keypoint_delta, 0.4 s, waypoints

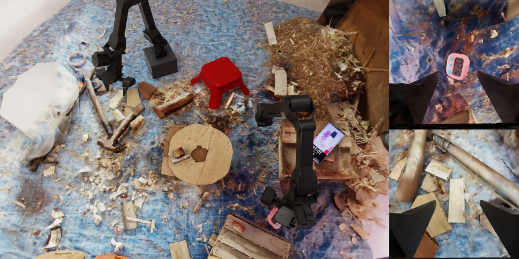R -390 1077 863, -15 90 -42, -94 1 35, 86. L 324 1058 264, -7 99 -11, -85 0 53, 77. Camera 1141, 0 86 51, 100 0 0

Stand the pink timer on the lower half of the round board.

R500500500500500500500500500 L501569497501499519488499487
